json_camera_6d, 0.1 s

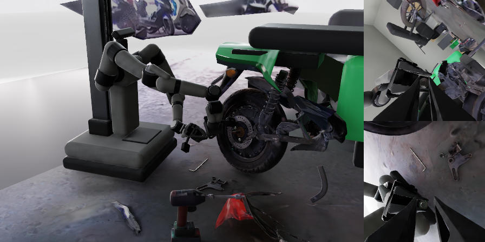R 137 66 1725, -8 55 83, 21 83 -52, 28. L 113 75 1744, 58 20 -79, 65 46 60, 15. Camera 956, 0 -94 -34
{"right": {"position": [0.137, 0.066, 1.725], "rotation": [0.975, -0.132, 0.178, 0.207, 0.828, -0.521], "gripper": 0.028}, "left": {"position": [0.113, 0.075, 1.744], "rotation": [-0.484, 0.864, -0.137, 0.655, 0.461, 0.599], "gripper": 0.015}}

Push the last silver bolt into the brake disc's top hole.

{"right": {"position": [0.138, 0.064, 1.727], "rotation": [0.973, -0.134, 0.187, 0.213, 0.828, -0.519], "gripper": 0.031}, "left": {"position": [0.113, 0.075, 1.744], "rotation": [-0.483, 0.865, -0.137, 0.655, 0.461, 0.599], "gripper": 0.011}}
